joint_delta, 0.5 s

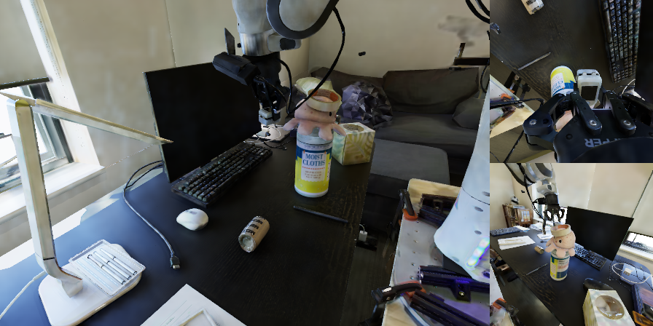R joints 3 -10 5 -135 -22 124 135, 479 -5 287, 4 -32 -95, 91 -38 17, 35. Camera 161 606 483, 50 -74 -44, -84 -54 -5

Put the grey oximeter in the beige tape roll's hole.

R482313460465505397390465
